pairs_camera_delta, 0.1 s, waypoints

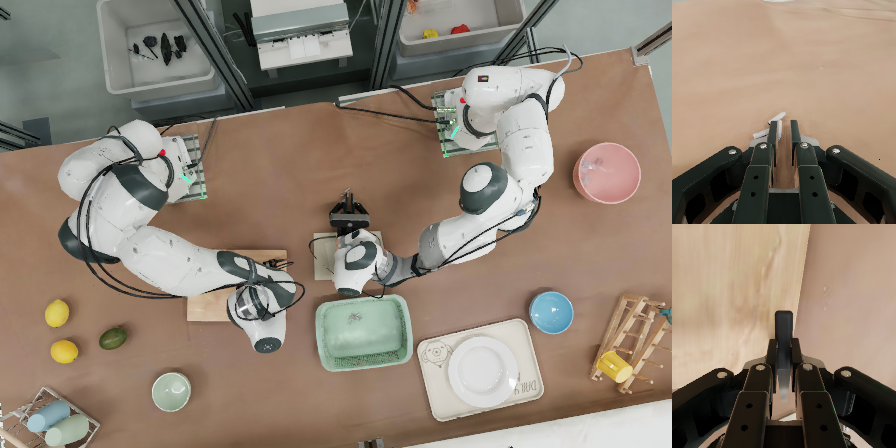R -207 131 1311, -10 -50 86, -13 -85 -51, 13. L 45 -90 1373, 3 -83 56, 100 3 -1, 14. Camera 1380, 0 -8 -100

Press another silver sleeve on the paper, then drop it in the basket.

R: position x=+1 y=+0 z=+0 rotation rx=+0.0 ry=+0.0 rz=-0.4 grip=-13 | L: position x=+0 y=-1 z=+2 rotation rx=-0.2 ry=-0.1 rz=-0.4 grip=-1
